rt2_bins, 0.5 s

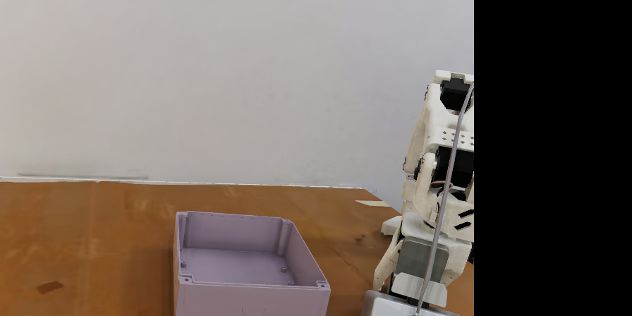R 111 143 19, -11 -14 -98, -80 61 0, 40. Camera 445 503 274, -30 -91 -28, -95 27 14

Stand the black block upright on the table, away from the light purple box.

0 130 127 127 126 130 128 255
